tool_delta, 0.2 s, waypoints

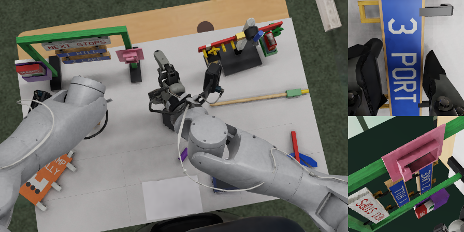R -42 1003 283, -44 45 78, -3 86 -52, 115. L -257 1159 205, -25 97 6, 25 0 97, 31. Camera 1186, 0 99 17, 100 0 0

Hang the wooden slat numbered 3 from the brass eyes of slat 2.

R500500500500500500500 L509505482493502496478
